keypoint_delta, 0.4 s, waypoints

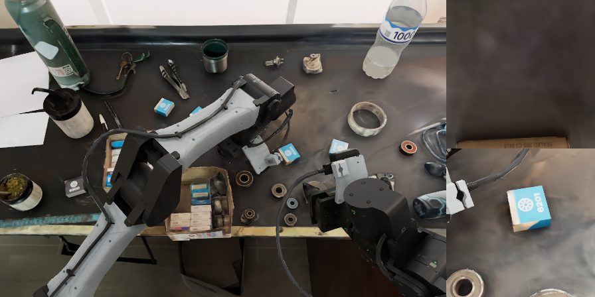R 173 573 242, -24 58 78, 96 0 29, 63. L 2 689 399, -26 94 23, -73 -3 -68, 64. Camera 708, -3 87 49, 100 3 0

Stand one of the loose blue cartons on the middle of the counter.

R500500500496500499504500501 L491494502508502510502496504
